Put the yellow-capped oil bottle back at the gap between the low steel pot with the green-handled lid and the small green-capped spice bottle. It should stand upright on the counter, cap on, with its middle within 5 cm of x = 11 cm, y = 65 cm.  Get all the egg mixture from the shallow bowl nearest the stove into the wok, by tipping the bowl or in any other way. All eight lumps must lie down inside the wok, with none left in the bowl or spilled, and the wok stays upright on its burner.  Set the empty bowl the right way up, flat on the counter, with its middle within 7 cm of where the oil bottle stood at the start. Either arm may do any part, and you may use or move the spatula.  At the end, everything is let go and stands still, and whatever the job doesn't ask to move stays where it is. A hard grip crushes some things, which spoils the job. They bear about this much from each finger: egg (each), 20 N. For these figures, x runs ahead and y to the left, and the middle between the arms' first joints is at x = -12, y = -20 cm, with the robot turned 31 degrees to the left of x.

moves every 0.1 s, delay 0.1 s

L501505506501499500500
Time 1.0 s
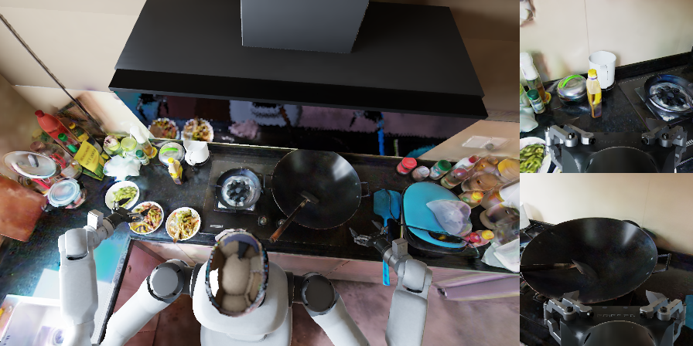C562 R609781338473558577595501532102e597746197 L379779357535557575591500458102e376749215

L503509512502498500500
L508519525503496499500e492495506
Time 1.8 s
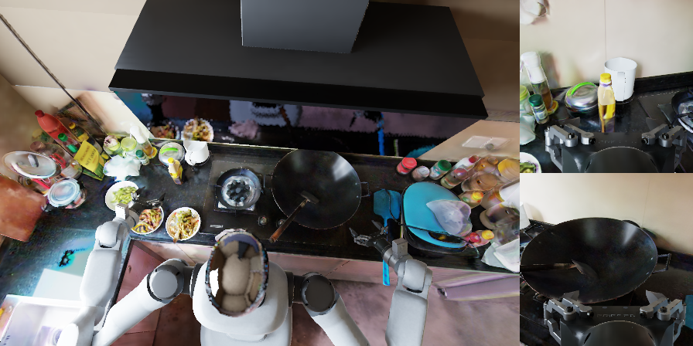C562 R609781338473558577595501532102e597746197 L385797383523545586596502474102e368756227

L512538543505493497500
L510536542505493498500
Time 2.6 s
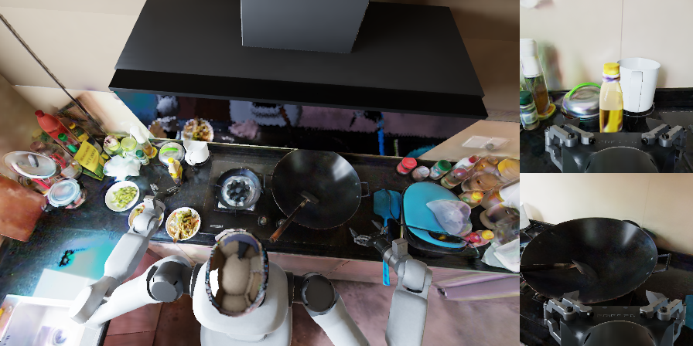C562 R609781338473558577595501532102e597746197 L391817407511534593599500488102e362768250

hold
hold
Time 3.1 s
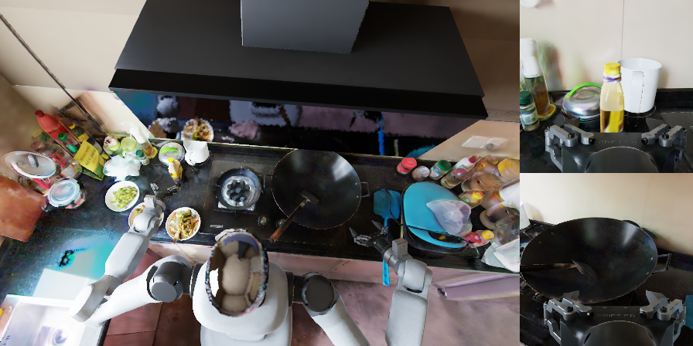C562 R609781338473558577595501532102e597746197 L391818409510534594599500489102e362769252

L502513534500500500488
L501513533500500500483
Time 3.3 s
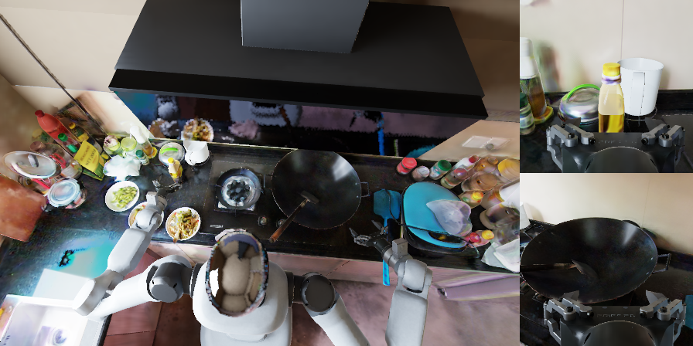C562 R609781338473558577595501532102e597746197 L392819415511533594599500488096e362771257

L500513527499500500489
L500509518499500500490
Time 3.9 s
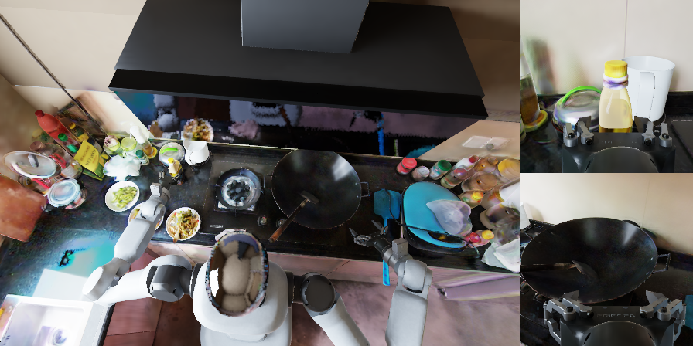C562 R609781338473558577595501532102e597746197 L392823425511534594599500489059e363776268

L501501500500500500460
L500501500500500500460
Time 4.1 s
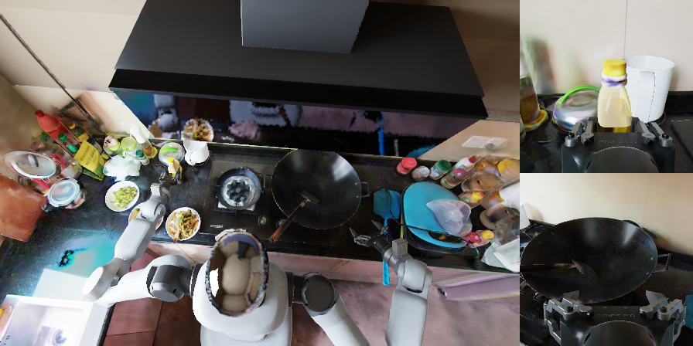C562 R609781338473558577595501532102e597746197 L393823425511534594599500489043e364776268

L500501500500500500460
L500501500500500500460
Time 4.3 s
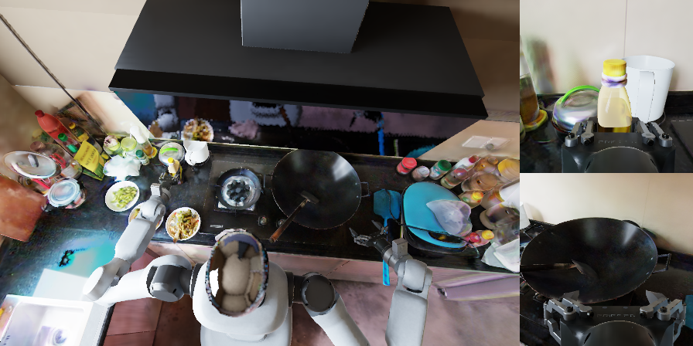C562 R609781338473558577595501532102e597746197 L393823425511534594599500488043e364777268

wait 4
L499495498
L497490495
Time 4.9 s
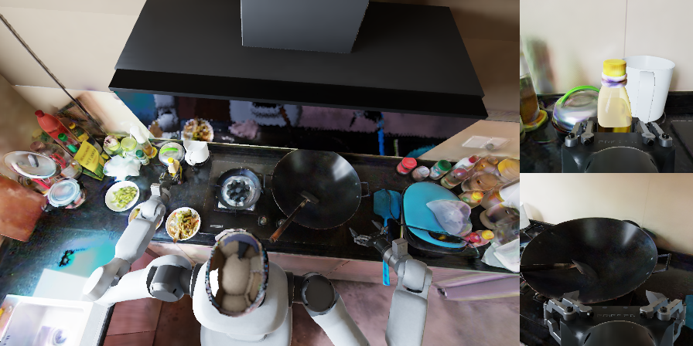C562 R609781338473558577595501532102e597746197 L393823425511534594599500489043e364776267

L486482495
L477475497
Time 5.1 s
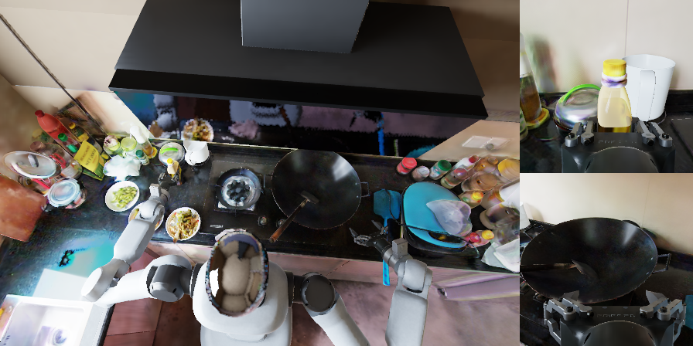C562 R609781338473558577595501532102e597746197 L391823423511535593599500489043e363775266

L461479501
L451488504501499500490
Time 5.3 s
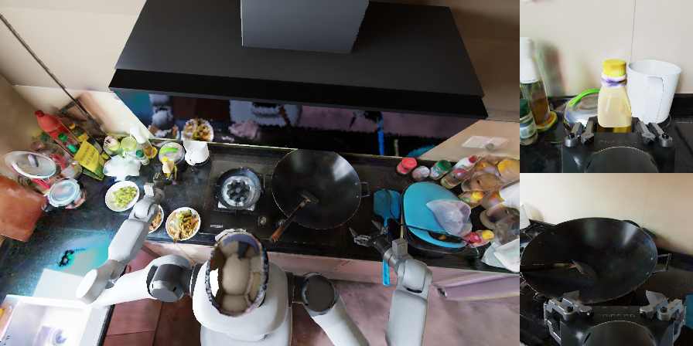C562 R609781338473558577595501532102e597746197 L386818423511534593599500488043e361771265

L439495506
L438495507
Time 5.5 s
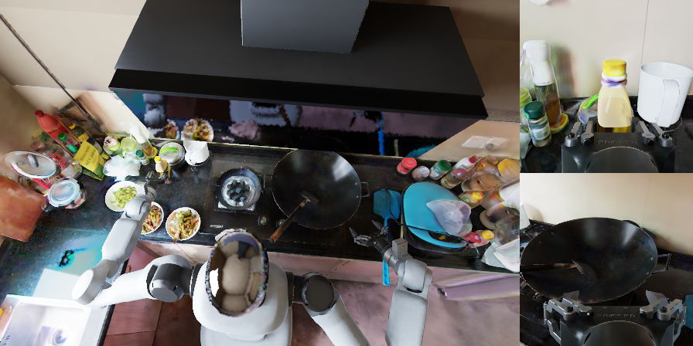C562 R609781338473558577595501532102e597746197 L376818424511534593599500488043e359769265

L445496514
L453497521500498500490
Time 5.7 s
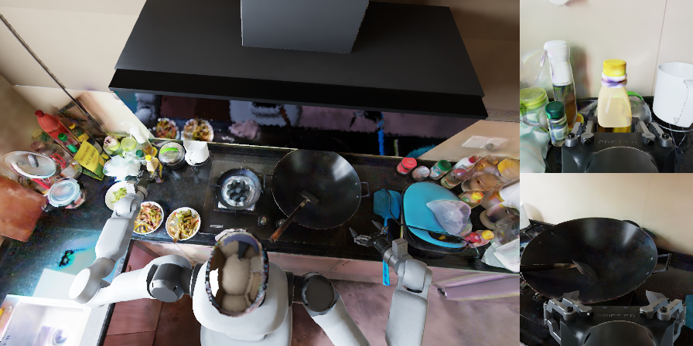C562 R609781338473558577595501532102e597746197 L365818425511535593599500489043e358767266

L469497530
L478499535e506513534
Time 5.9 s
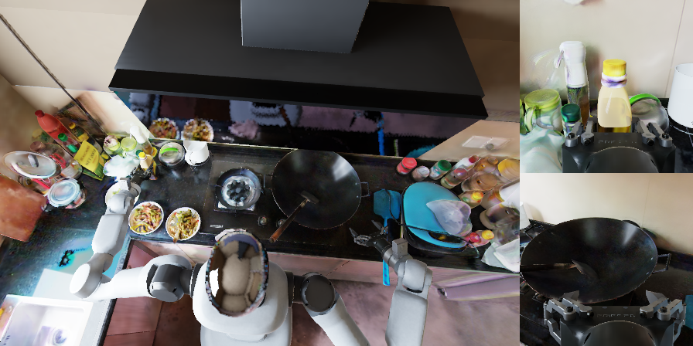C562 R609781338473558577595501532102e597746197 L357818430510535593599500489043e358767271

L487499528e507513527
L489498520
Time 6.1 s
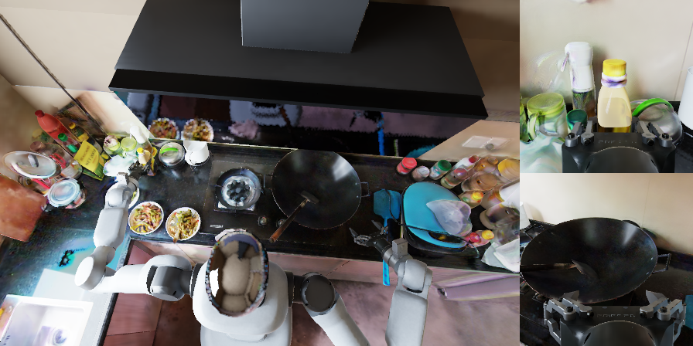C562 R609781338473558577595501532102e597746197 L354818436510535593599500489043e359769278

L494498510
L498497504
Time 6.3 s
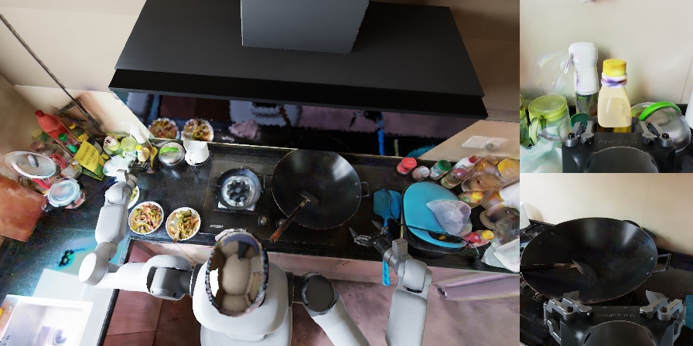C562 R609781338473558577595501532102e597746197 L352818439509535593599500490043e360771281

L500496501
L501496501
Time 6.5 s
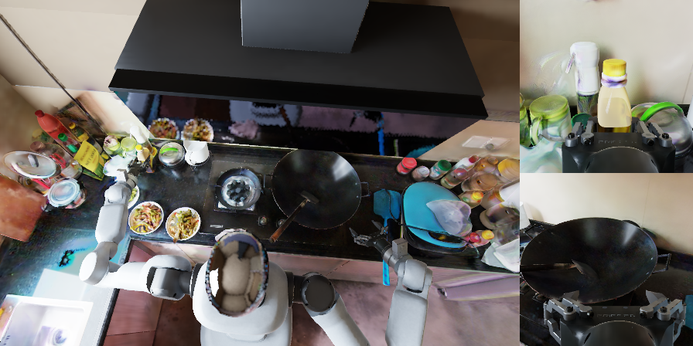C562 R609781338473558577595501532102e597746197 L352819440509535593600500490043e360771281

L501496501
L501497501
L501498501
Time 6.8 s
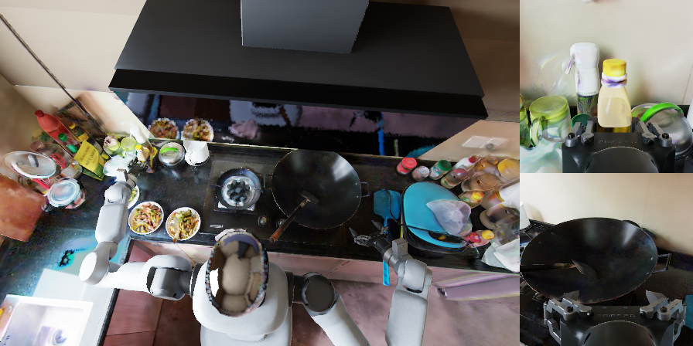C562 R609781338473558577595501532102e597746197 L352818440509535593600500490043e360771281

hold
L500502500
L500505500
L500512500
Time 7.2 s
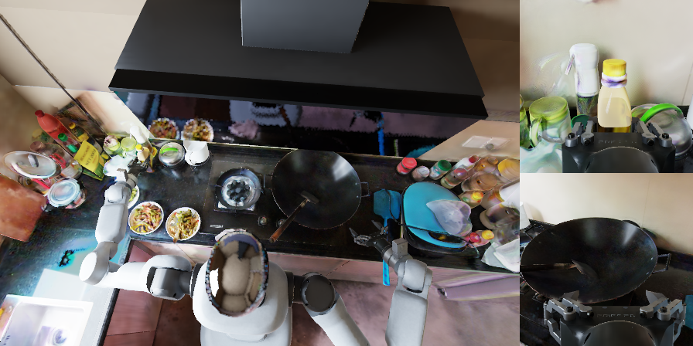C562 R609781338473558577595501532102e597746197 L352818440509534593600500490043e360771281

L499517500
L499516500
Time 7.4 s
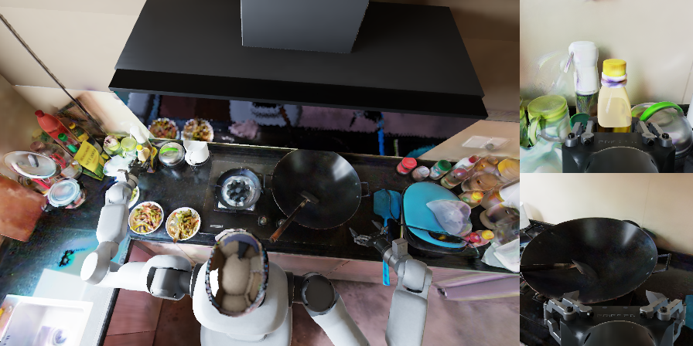C562 R609781338473558577595501532102e597746197 L352820440510534594599500490043e361772282

L498511500
L499505500500499500528
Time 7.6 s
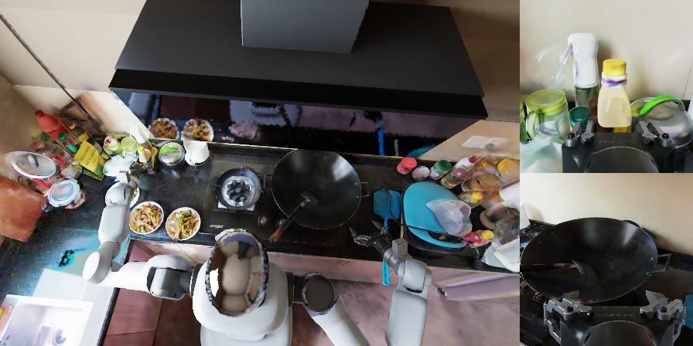C562 R609781338473558577595501532102e597746197 L352823440510534593599500490043e362774282

L499503500500499500528
L499503499500500500525
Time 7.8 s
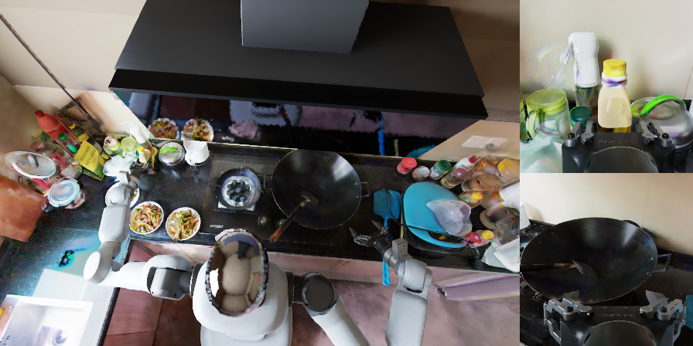C562 R609781338473558577595501532102e597746197 L352823440509534594600500490053e362774283

L500503499500500500509
L499503499
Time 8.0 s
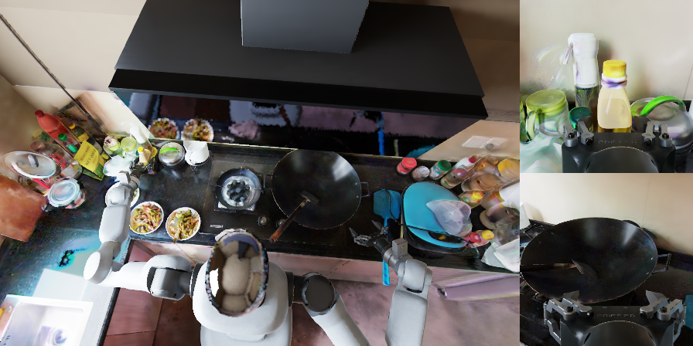C562 R609781338473558577595501532102e597746197 L352823440509534594600500490069e362774283

L499504499
L500503499
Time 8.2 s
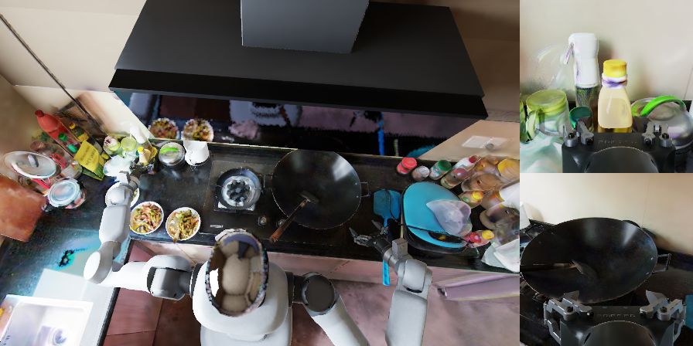C562 R609781338473558577595501532102e597746197 L352823440509534594600500490070e362774283

L499502499
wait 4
L500497493
L499493487
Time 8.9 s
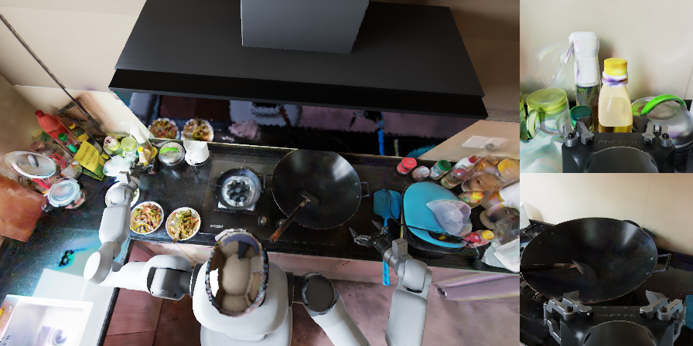C562 R609781338473558577595501532102e597746197 L352824439509534594600500491070e362774282

L499483474500499497500
L499475463500499496500
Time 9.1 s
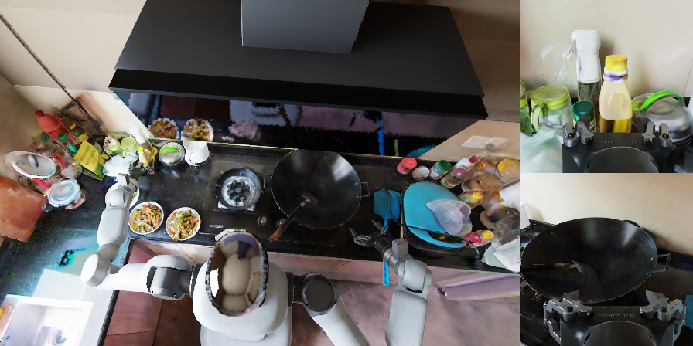C562 R609781338473558577595501532102e597746197 L351824437509535593600500491070e361773280

L505478453498499492500
L511482449497499488500
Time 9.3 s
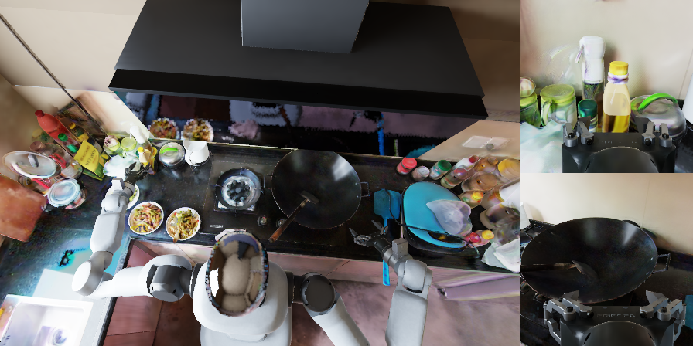C562 R609781338473558577595501532102e597746197 L350819427508535593600495493070e358767269

L520491443493498483490
L526498439491498478490
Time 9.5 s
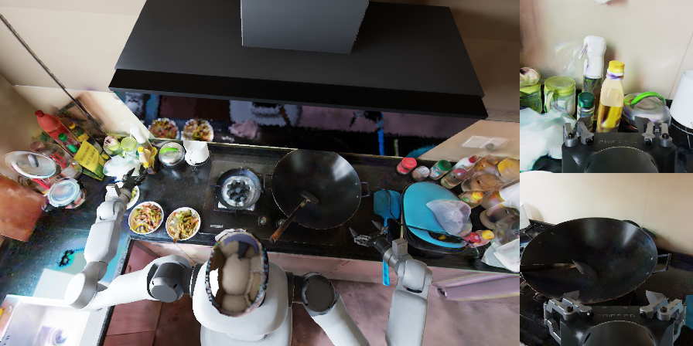C562 R609781338473558577595501532102e597746197 L351817416510538592599484495069e358765259

L530499438491498475484e521506446
L529502437490497474490e521500449
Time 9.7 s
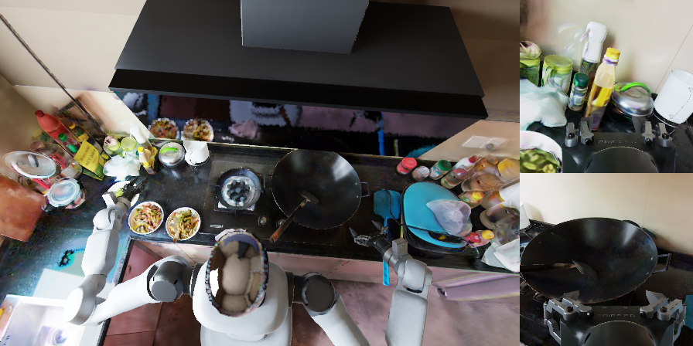C562 R609781338473558577595501532102e597746197 L356818403515542589595467499061e362765248

L530502438490497474486
L530502438490497475490
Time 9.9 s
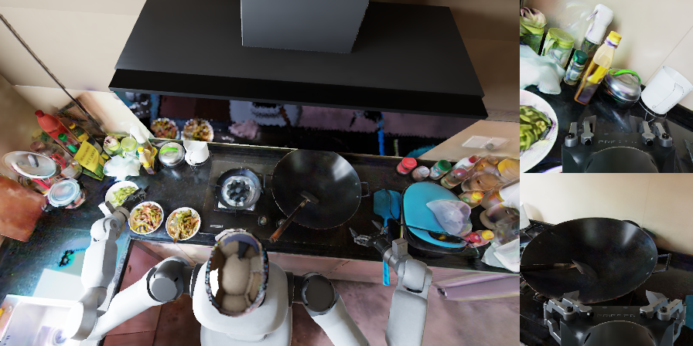C562 R609781338473558577595501532102e597746197 L362819390521546586586450505052e366765238

L528503437489497475485e515474458
L528503437489497475490e510463462
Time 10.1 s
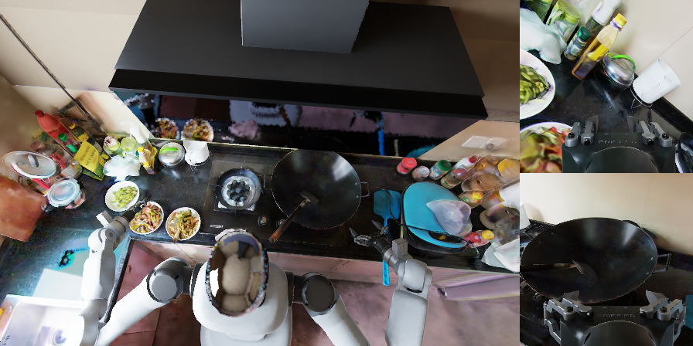C562 R609781338473558577595501532102e597746197 L367820376528548583575435512044e370763229

L526509439490497478487
L525513441490497481492
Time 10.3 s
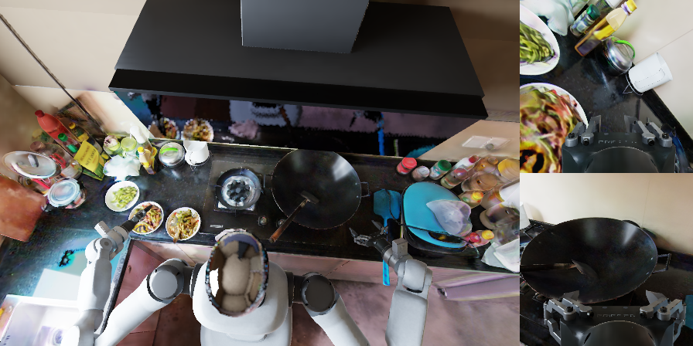C562 R609781338473558577595501532102e597746197 L372822364534549580563424519036e373756221

L523519448491497486489e508466479
L521524454493498491493e501462486
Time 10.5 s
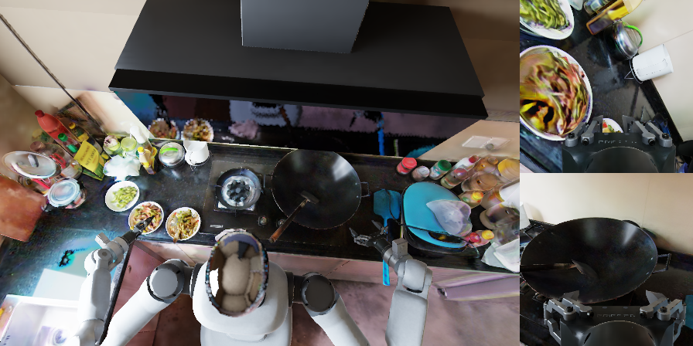C562 R609781338473558577595501532102e597746197 L376824354538550578554420525031e376753216

L520528456493498494491
L518526460493498495494
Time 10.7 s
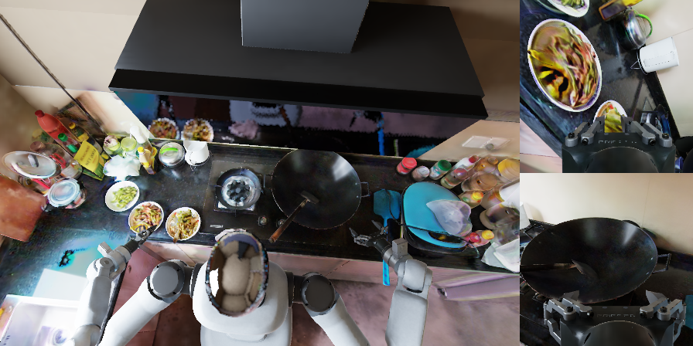C562 R609781338473558577595501532102e597746197 L380829345539551577548418530025e376745213

L514518472495499496495e496476500
L510511482497499497500e487473508
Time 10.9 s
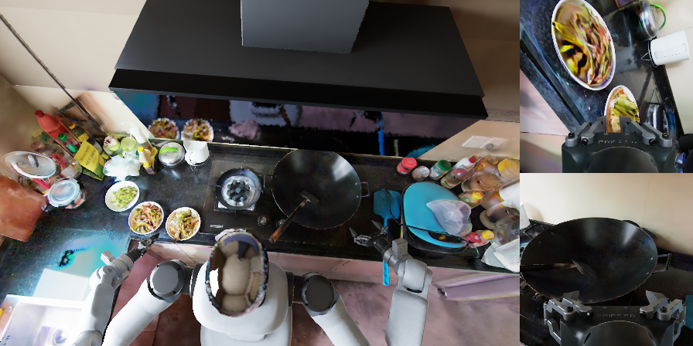C562 R609781338473558577595501532102e597746197 L383836335540554574544418536020e378741211

L506505491
L504501497
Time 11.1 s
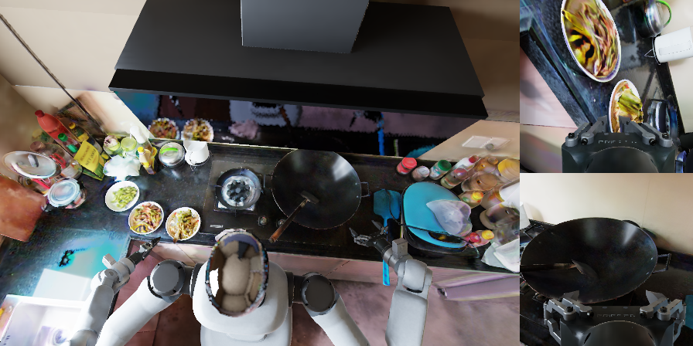C562 R609781338473558577595501532102e597746197 L384838332540555573543418538019e376737212

L502497502
L501498502
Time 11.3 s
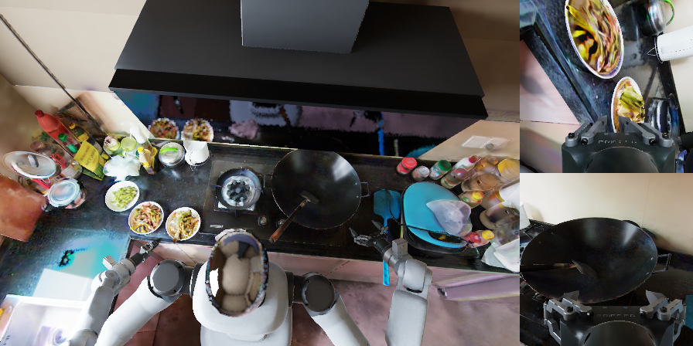C562 R609781338473558577595501532102e597746197 L385838331540555573543418538019e376736212

L501498502
L501498502
L501498502
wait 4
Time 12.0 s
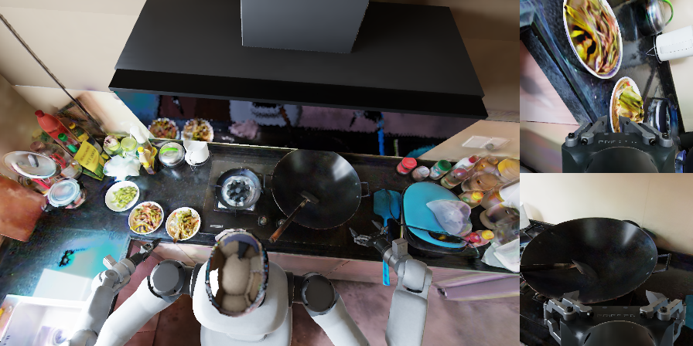C562 R609781338473558577595501532102e597746197 L385838332540555573542418538019e376736212

L507507506
L513514511
L515517514e483505518
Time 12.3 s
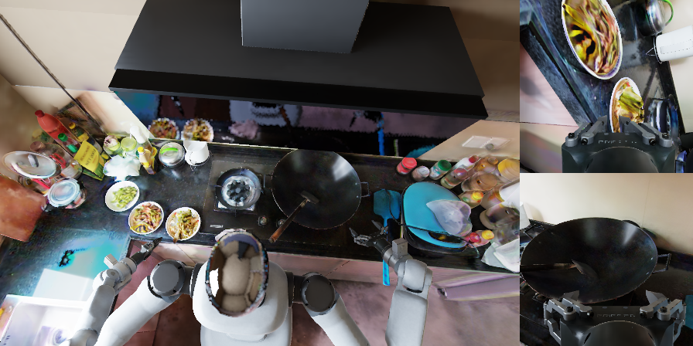C562 R609781338473558577595501532102e597746197 L387839333540554574543418538019e375737213

L512516516e480503522
L508515511499501500493
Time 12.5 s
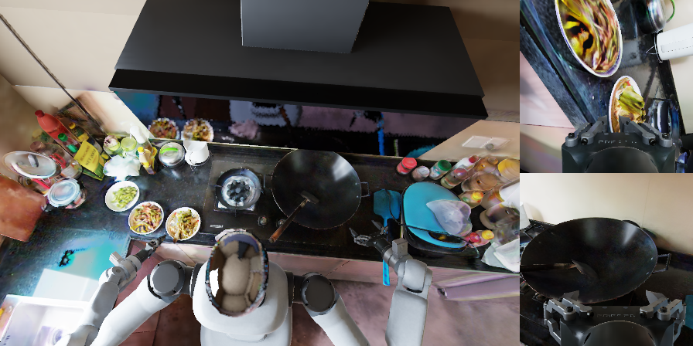C562 R609781338473558577595501532102e597746197 L390842337541554574542417537019e372739216

L504514507499500500493
L501511506500500500493
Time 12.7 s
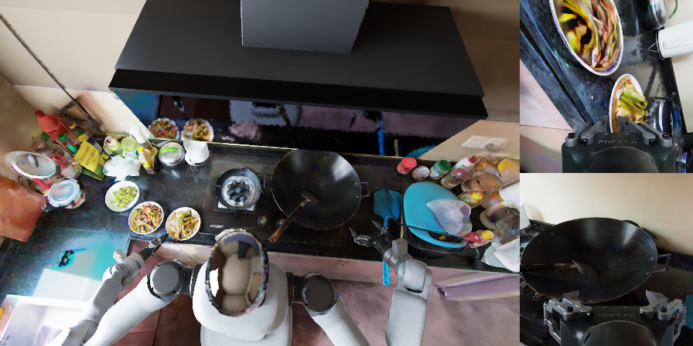C562 R609781338473558577595501532102e597746197 L392844339541554573542417537015e370740219

L502510505e491501511
L501509504e491498512
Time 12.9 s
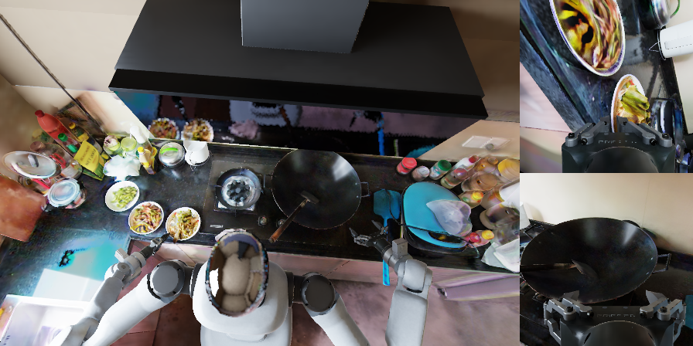C562 R609781338473558577595501532102e597746197 L392846341541554574542417537011e368741221

L502508503
L502507503
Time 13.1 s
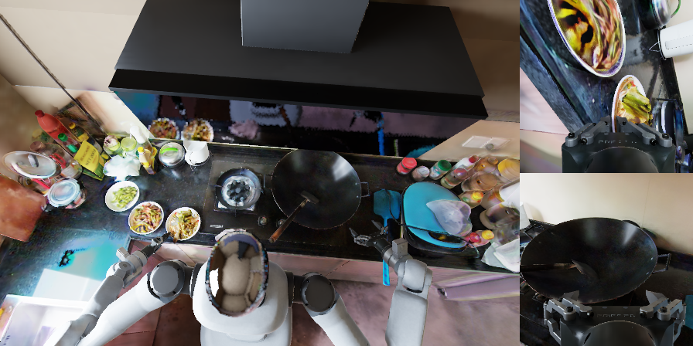C562 R609781338473558577595501532102e597746197 L393847342541553574542417536010e367741223

L503507506
L501505503
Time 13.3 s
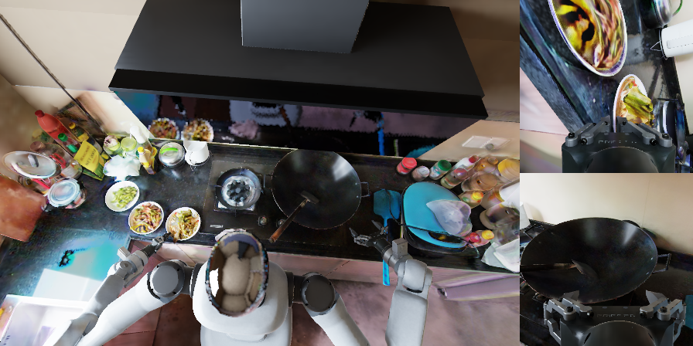C562 R609781338473558577595501532102e597746197 L393848343541554574542417537010e366742224

L499503500
L498502499
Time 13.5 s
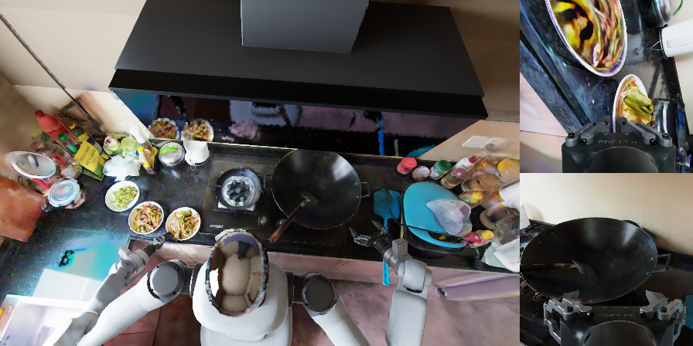C562 R609781338473558577595501532102e597746197 L394849344542553574542417536010e366743225

L499502499
L499502499
L499502499
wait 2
L500499500500499500490
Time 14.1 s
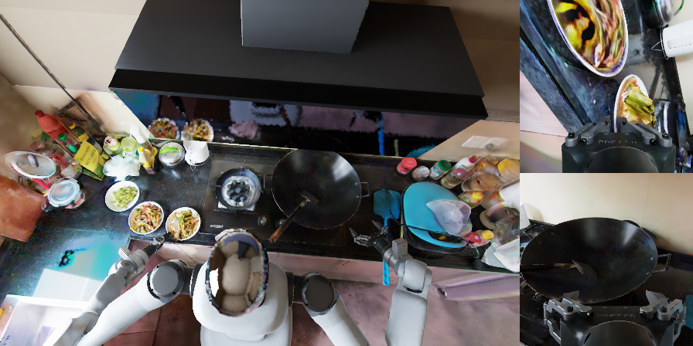C562 R609781338473558577595501532102e597746197 L394849344541554574542417537010e366743225

L501498501500499500490
L501499500499500501495
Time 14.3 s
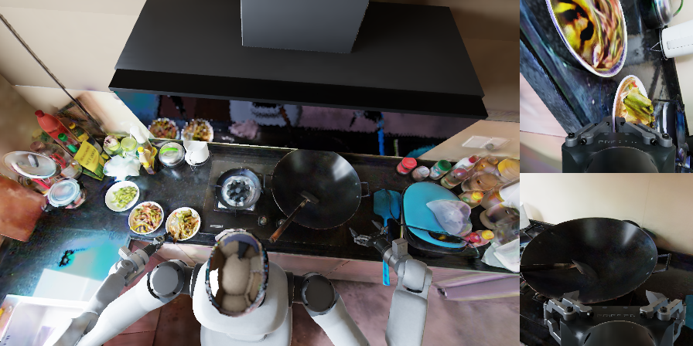C562 R609781338473558577595501532102e597746197 L394848344541553574542417537005e366743225

hold
L502495500
